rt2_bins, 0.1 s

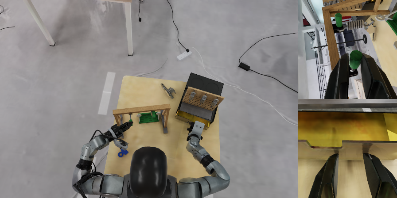R 335 -249 30, 79 -26 -56, -31 -95 0, 29. L 269 107 207, 63 -75 -22, -3 26 -97, 14. Camera 9 22 1073, 42 1 -91, 7 -100 2

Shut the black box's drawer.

0 129 128 128 128 128 128 163 128 128 128 128 128 128 255
